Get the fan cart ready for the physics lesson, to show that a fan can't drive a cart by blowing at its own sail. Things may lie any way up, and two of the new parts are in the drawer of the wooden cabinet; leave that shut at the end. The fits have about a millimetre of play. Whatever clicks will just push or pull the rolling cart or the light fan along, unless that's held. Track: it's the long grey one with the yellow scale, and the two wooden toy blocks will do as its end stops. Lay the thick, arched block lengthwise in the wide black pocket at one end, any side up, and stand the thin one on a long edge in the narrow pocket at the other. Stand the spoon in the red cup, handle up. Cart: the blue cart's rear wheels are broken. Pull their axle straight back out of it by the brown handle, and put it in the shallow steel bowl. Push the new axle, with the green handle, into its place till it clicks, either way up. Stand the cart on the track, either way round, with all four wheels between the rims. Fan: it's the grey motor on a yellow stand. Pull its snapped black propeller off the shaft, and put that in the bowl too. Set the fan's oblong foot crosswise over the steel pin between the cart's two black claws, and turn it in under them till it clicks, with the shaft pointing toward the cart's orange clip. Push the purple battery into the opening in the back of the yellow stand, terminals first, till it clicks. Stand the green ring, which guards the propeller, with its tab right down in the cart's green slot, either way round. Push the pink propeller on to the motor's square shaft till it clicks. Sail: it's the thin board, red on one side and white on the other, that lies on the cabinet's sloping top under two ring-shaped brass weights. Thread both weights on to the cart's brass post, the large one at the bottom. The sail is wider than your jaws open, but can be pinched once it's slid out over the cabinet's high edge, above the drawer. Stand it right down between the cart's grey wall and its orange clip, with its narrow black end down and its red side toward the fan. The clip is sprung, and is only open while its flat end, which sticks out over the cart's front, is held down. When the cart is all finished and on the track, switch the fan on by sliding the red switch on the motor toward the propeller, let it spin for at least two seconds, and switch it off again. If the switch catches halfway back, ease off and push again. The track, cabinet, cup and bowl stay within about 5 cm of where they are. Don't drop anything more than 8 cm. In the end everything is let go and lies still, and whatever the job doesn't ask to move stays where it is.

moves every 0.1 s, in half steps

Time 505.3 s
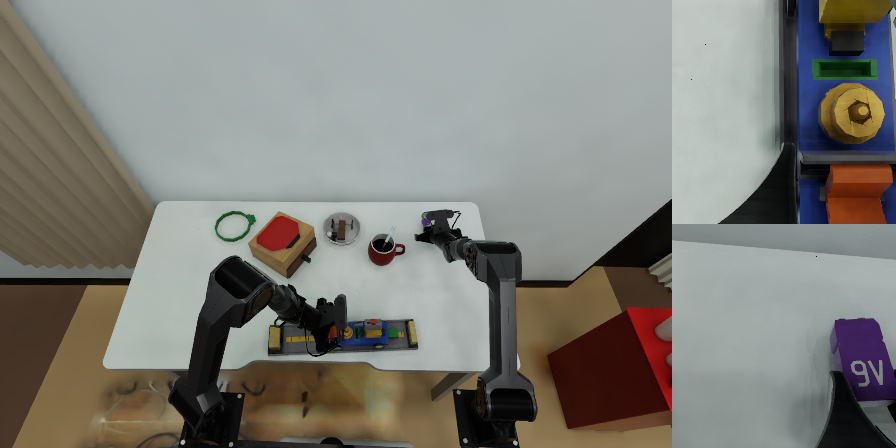C555 R576758421487565575598500517026 L499753329549587502503500400075

R488456405500458498490 L506496506
R485462381500448498490 L506496506
R480464371500442500490 L506496506
R476464369500440500490 L506496506
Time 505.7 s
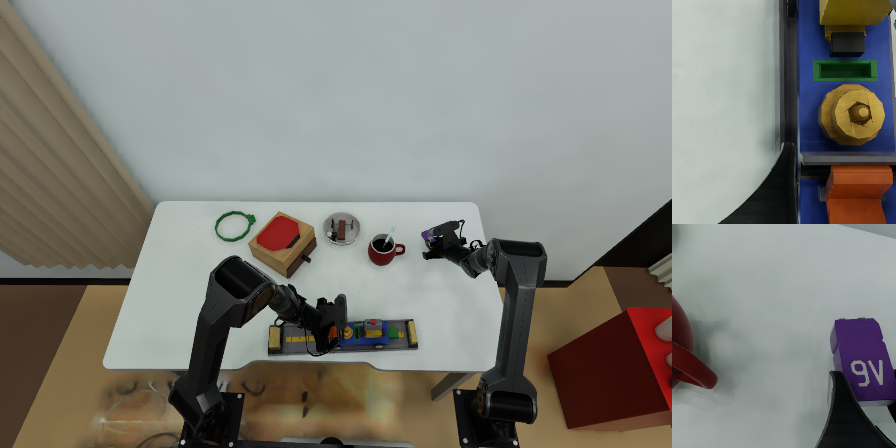C555 R574753405470565569592499540026 L499753329550587502503500400075

R472466369502440500490 L506498506
R466474368502440500490 L504498504
R462480368500438500490 L504498504
R456488366500438500490 L504498504
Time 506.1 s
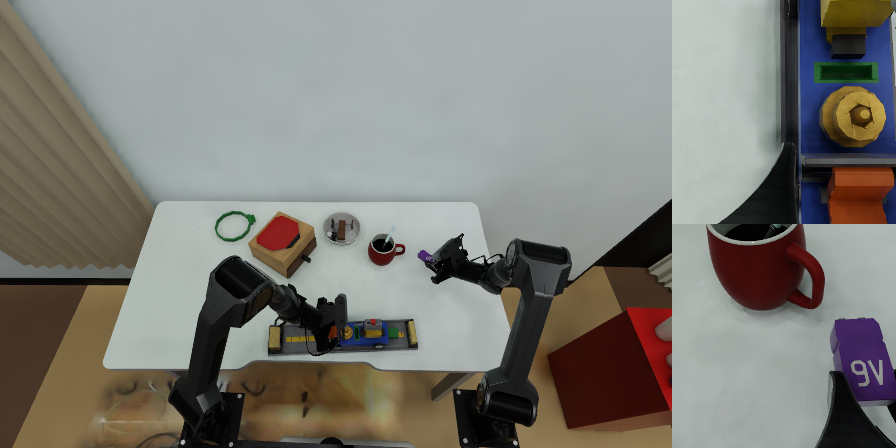C555 R568748381446564554571500571026 L499753330550587502503500400075

R452494367500438500490 L504498504
R446502367500438498490 L504498504
R444506367502438498490 L504498504
R442512367502438498490 L504498504
